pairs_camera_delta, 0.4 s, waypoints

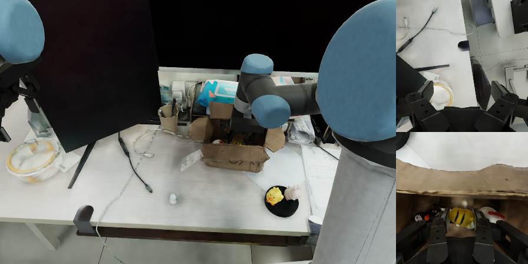R 126 38 867, -8 71 70, -99 -11 0, 34. L -370 -18 561, -1 72 69, -23 67 -71, 85. Camera 720, 0 -72 -69

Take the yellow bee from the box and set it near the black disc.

R: position x=+9 y=-66 z=-61 rotation rx=+0.2 ry=+0.0 rz=+0.1 grip=-34 | L: grip=+1
